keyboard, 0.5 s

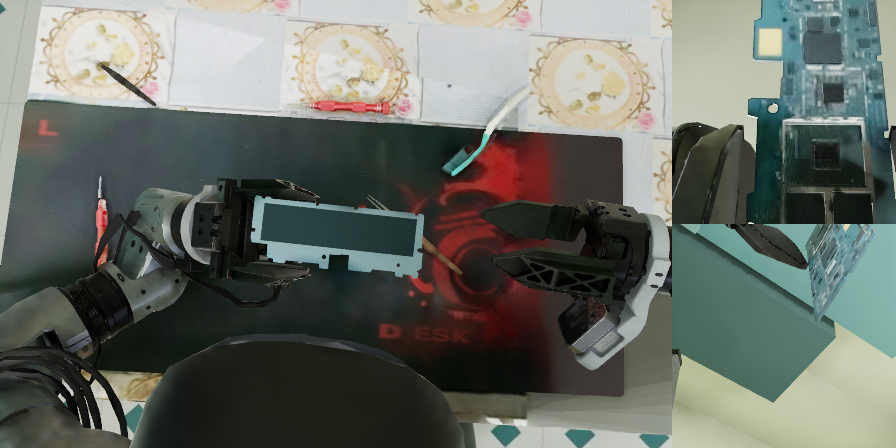R 121 479 72, -99 2 15, -10 -84 -54, 73. L -24 478 73, 75 -64 -15, 9 -13 99, 45. Camera 750, 0 99 17, 100 0 0

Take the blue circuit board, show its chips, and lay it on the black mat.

R> x1 L> f1 x6
